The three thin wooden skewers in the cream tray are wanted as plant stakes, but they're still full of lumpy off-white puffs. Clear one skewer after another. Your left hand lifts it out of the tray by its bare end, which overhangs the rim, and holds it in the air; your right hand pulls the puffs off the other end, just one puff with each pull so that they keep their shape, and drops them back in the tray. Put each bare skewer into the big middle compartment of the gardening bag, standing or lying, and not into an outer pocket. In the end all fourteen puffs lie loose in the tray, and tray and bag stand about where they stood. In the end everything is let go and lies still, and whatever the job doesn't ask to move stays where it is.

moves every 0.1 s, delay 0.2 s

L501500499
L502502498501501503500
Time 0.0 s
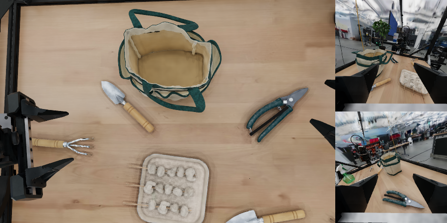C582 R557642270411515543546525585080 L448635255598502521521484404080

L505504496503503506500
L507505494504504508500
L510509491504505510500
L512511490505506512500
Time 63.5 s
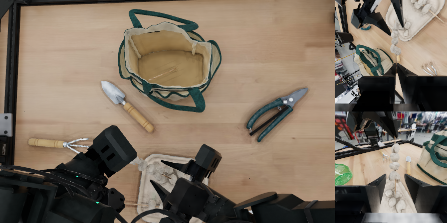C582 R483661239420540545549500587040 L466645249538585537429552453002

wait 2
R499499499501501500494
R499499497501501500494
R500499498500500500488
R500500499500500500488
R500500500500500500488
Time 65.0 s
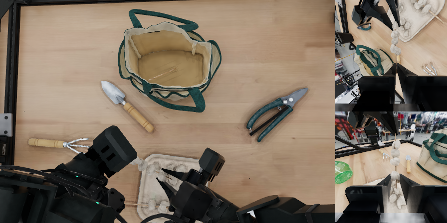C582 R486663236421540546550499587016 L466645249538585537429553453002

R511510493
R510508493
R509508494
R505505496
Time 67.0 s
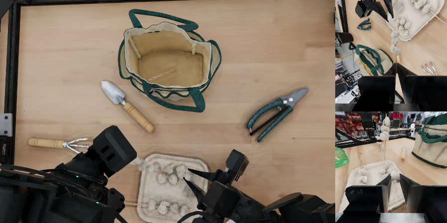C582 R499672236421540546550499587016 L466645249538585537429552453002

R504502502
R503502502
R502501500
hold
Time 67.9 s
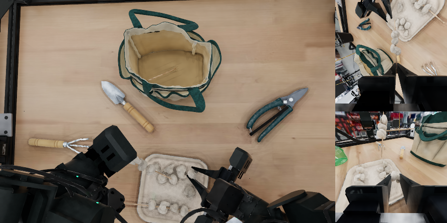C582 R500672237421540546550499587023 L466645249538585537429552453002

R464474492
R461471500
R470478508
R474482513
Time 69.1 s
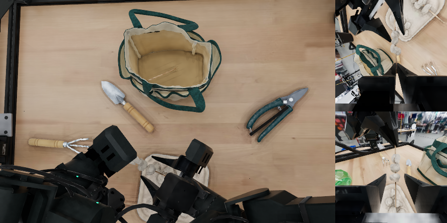C582 R479657241421541545549499587040 L466645249538585537429552453002

R499502499500501500494
R500502498500501500488
R500501499500500500488
R500501500500500500488
R500500500500500500488
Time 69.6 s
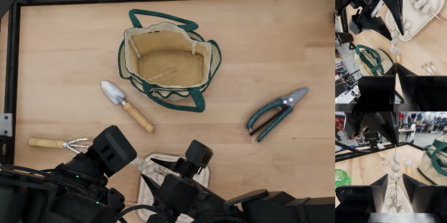C582 R479658241421541546550499587029 L466645249538585537429552453002

R501500500500500500488
R501502499500500500490
R505505496500500500491
R509507494500500500495
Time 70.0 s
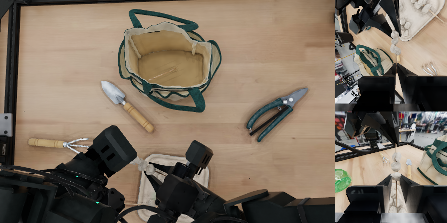C582 R479658240421541546550499587014 L466645249538585537429553453002

R511509494500500500495
R511510494500500500495
R511510493500500500504
R510508494
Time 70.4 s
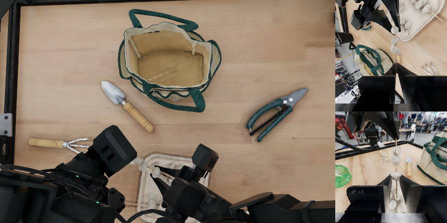C582 R483661238421540546550499587014 L466645249538585537429553453002

R510509495
R510508494
R510509494
R509508495
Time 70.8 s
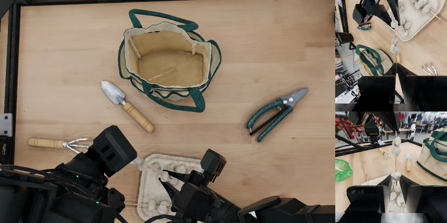C582 R486663236421540546550499587014 L466645249538585537429553453002

R508507496
R507506496
R507506497
R506505497
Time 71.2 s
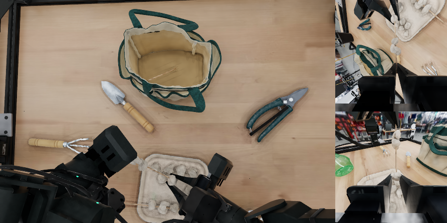C582 R490666234421540546549499587014 L466645249538585537429553453002

R503503498
R502503498
R503504498
R503505498
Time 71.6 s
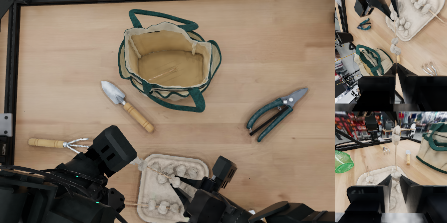C582 R492668233421540546549498587014 L466645249538585537429552453002

R503504499
R503504499
R502504498
R502504498
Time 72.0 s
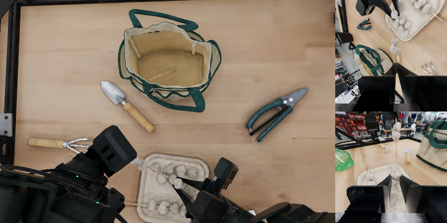C582 R493669232421540546549498587014 L466645249538585537429552453002

R503504498
R503504498
R503504498
R502503498
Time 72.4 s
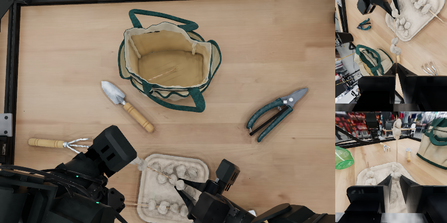C582 R494671231421540546549498587014 L466645249538585537429552453002

R502504498
R502504499
R502502500
hold
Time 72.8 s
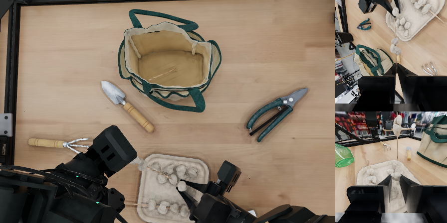C582 R494672231421540546549498587014 L466645249538585537429552453002

hold
hold
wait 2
R500498499499500500527
R500497500498500500527
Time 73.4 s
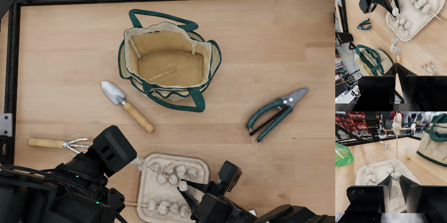C582 R495673231421540546549498587014 L466645249538585537429552453002

R488486508499500501519
R476477516
R470471520
R470471519
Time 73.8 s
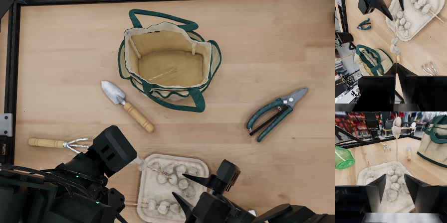C582 R492670232421541545550500587040 L466645249538585537429552453002

R471472519
R471472520
R481481513
R489490507
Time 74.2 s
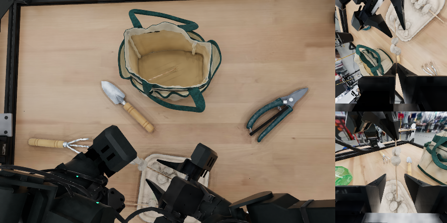C582 R480658240421540545550501587040 L466645249538585537429552453002

R496498502
hold
hold
hold
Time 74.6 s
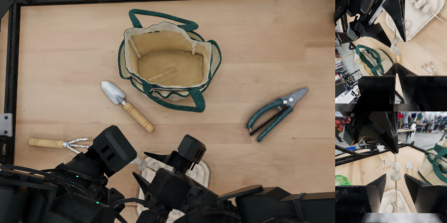C582 R476654243421541545550501587040 L466645249538585537429552453002

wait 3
R500500499501500500494
R501501499501499499494
R501501499501499499488
R501501500501500499488
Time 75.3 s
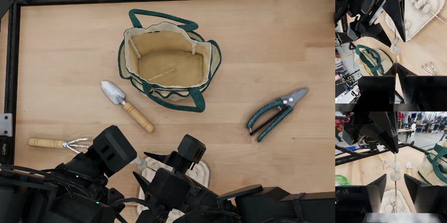C582 R476655243421541545549499587035 L466645249538585537429552453002

R500499501500500500488
R500499500500500500488
R501500500500500500488
R502501498500500500490
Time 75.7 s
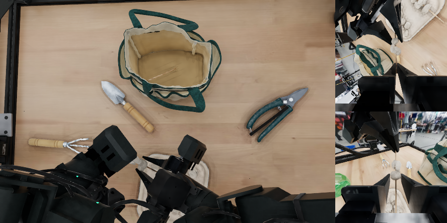C582 R476655243421541545549499587021 L466645249538585537429552453002

R506505497500500500492
R509508495500501500493
R511509493500500500495
R511509493500500500495
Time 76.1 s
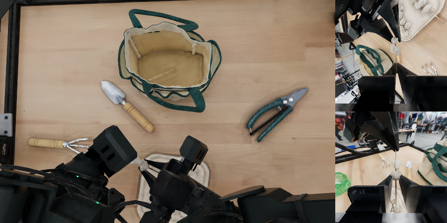C582 R478656242421541545549499587013 L467645249538585537429553453002

R511510493500500500504
R511509494
R511510494
R508507495
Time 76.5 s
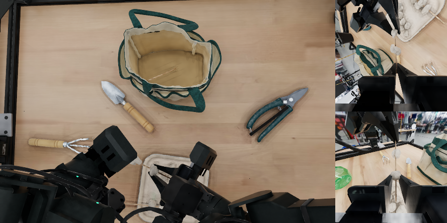C582 R482659239421541545549499587013 L466645249538585537429553453002

R508507495
R509507494
R511509494
R511509494
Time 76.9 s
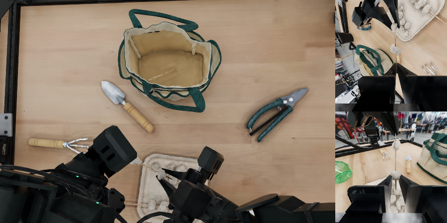C582 R486663237421541545549499587013 L466645249538585537429553453002

R510509493
R509508494
R509507495
R508507495
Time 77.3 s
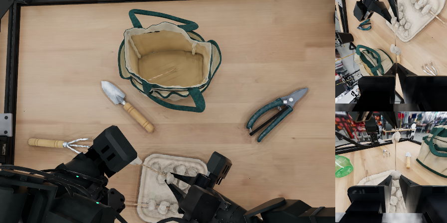C582 R489665235421540545549499587013 L466645249538585537429553453002

R506505497
R502504496
R500505494
R498504494
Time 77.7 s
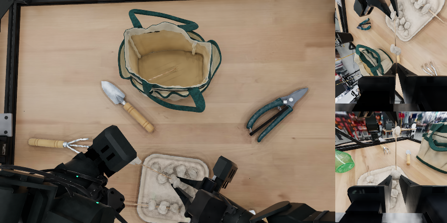C582 R492668233421540545549499587013 L466645249538585537429552453002

R498503494
R499504495
R499503495
R499503496
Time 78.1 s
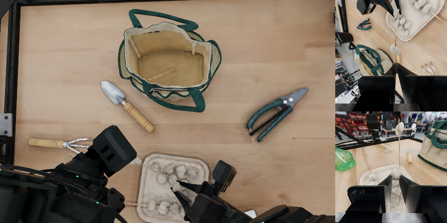C582 R492669231421540545549499587013 L466645249538585537429552453002

R499502496
R499503496
R499503496
R499503497
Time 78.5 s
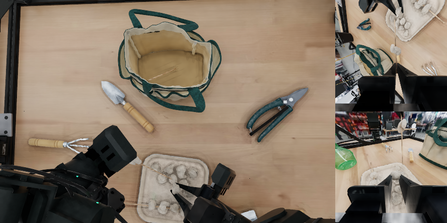C582 R491670229421540545549499587013 L466645249538585537429552453002

R500503497
R499503496
R499503497
R499503497
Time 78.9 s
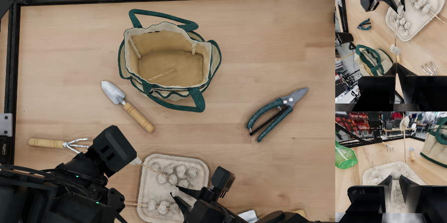C582 R491672228421540545549499587013 L466645249538585537429553453002

R499502496
R500502498
hold
hold
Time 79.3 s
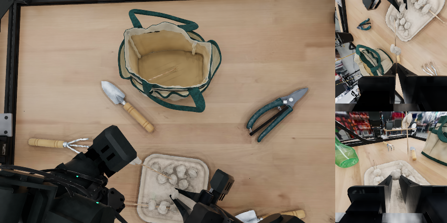C582 R491673226421540545549499587013 L466645249538585537429552453002

hold
hold
R500499500499500500528
R500498500499500500528
R498483514500500500520
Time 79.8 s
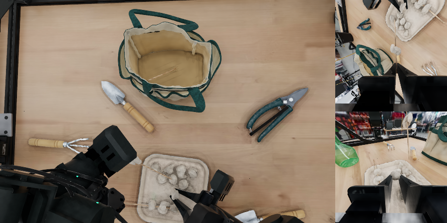C582 R491673226421540545549499587017 L466645249538585537429552453002

R497471527
R486470529
R477475522
R472476519
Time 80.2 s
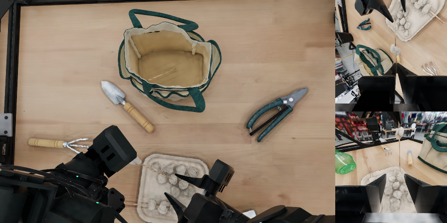C582 R489666233421541546550499587040 L466645249538585537429552453002

R472476519
R472477519
R472477520
R480484513
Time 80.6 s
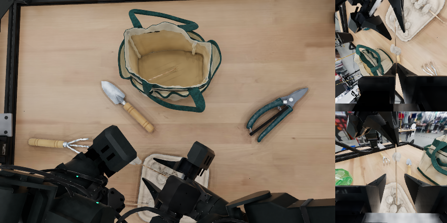C582 R478656241421541545549500587040 L466645249538585537429552453002

R489491507
R497498501
hold
hold
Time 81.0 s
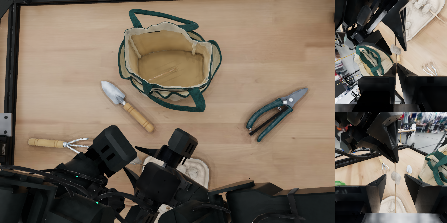C582 R472651245421541545549500587040 L466645249538585537429552453002

hold
R500500501500500500494
R500500502501500500494
R500500502500500501488
R499500499500500501488
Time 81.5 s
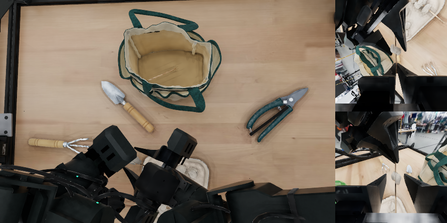C582 R472651246421541545549499587037 L466645249538585537429552453002

R500500500500500500488
R500499499500500500488
R501501500500500500488
R502501498500500500490
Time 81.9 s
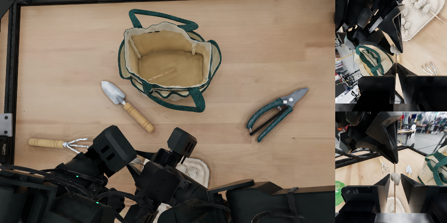C582 R471651246421540545549499587021 L466645249538585537429553453002

R506505497500500500492
R509508494500500500494
R511509494500500500495
R510509494
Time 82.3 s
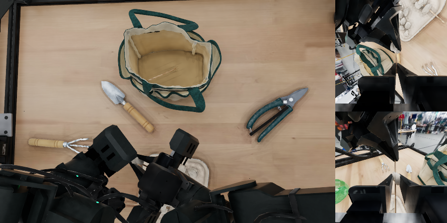C582 R473652245420540545549499587011 L466645249538585537429553453002

R510509493500500500504
R511510494
R509507495
R508507495
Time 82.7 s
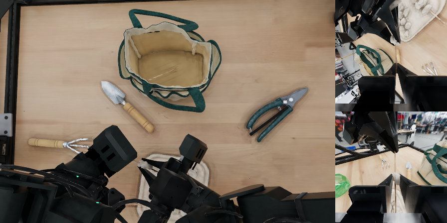C582 R477655243420540545549499587011 L467645249538585537429553453002

R509508494
R511509493
R511509494
R511510494
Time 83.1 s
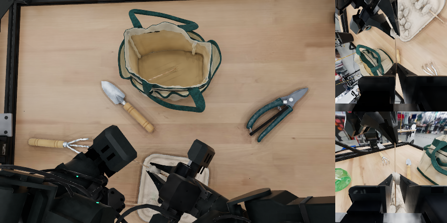C582 R481658240420540545549499587011 L466645249538585537429553453002

R511509493
R508506495
R508507495
R509507495
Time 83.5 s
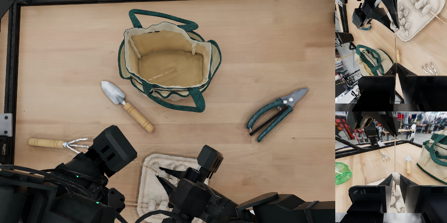C582 R485662238420540545549499587011 L466645249538585537429553453002

R511509493
R511509493
R511509494
R509508494
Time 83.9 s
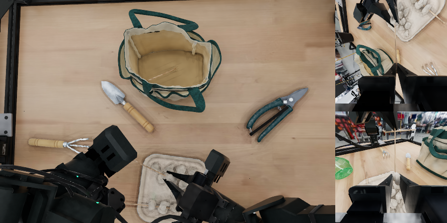C582 R489665235420540545549499587011 L466645249538585537429553453002

R508507495
R501505495
R496505495
R493505495
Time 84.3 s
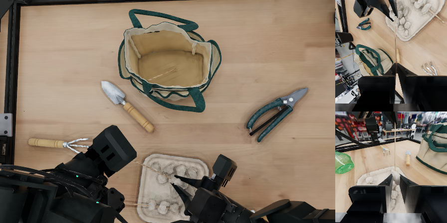C582 R492667234420540545549499587011 L466645249538585537429552453002

R494504496
R495503496
R495503497
R495503497
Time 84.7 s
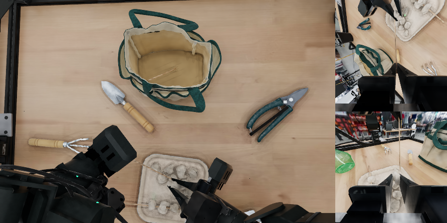C582 R489669232420540545549499587011 L466645249538585537429552453002

R496503497
R496502497
R496502497
R497502498
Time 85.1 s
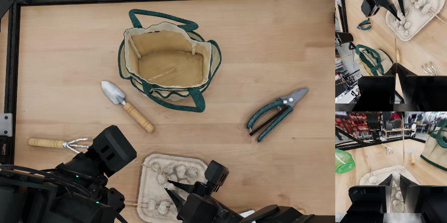C582 R488670231420540545549499587011 L466645249538585537429552453002

R497503498
R497503498
R496502498
R496502498
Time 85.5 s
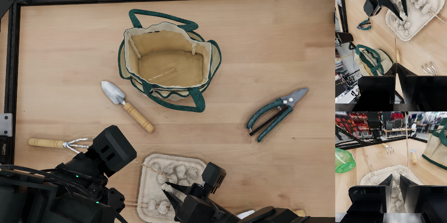C582 R486671230420540545549499587011 L466645249538585537429552453002

R496502497
R496502497
R498502498
hold
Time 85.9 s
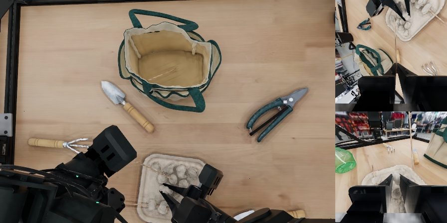C582 R485672229420540545549499587011 L466645249538585537429552453002

hold
hold
hold
R500499500500500499530
R500497500499500499530
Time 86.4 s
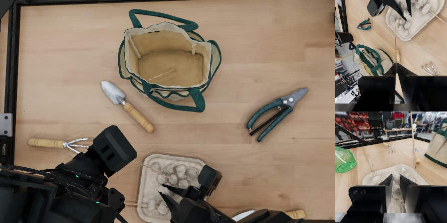C582 R485673228420540545549499587011 L466645249538585537429552453002

R505494499499500500521
R509492498
R513492497
R513491497
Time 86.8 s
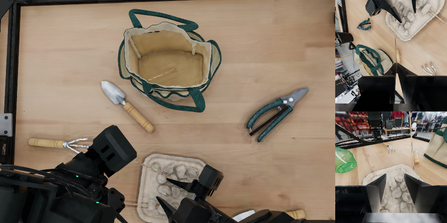C582 R486671228421541545549499587040 L466645249538585537429552453002

R513492498
R509494498
R518487496
R528480495
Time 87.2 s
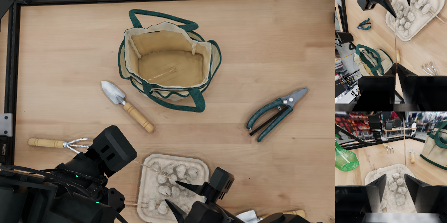C582 R491668227421541545549499587040 L466645249538585537429552453002

R534476493
R534476494
R534476494
R534476494
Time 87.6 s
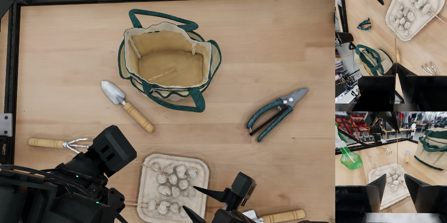C582 R501660225421541545549499587040 L466645249538585537429552453002

R521485495
R507495499
hold
hold
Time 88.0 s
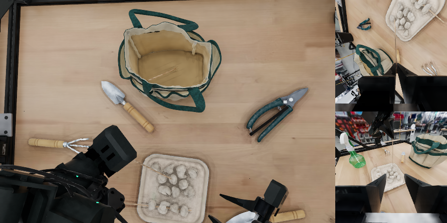C582 R512653223420540545549500587040 L466645249538585537429553453002

hold
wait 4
L499480500
L499460500
L499449500
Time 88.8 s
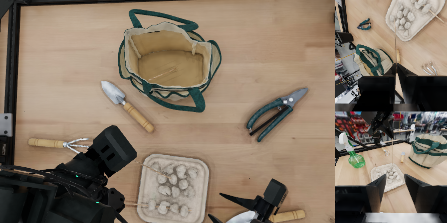C582 R512653224421540545550500587040 L467644249538585537429553453002

L498450500
L499470500
L499491501
L500501500
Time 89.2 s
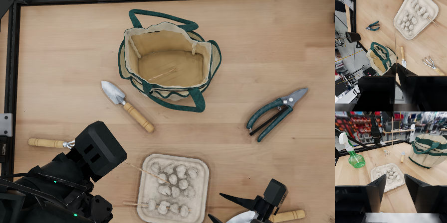C582 R512653224421540545549500587040 L466626249538585537429553453002

hold
hold
hold
L501500504
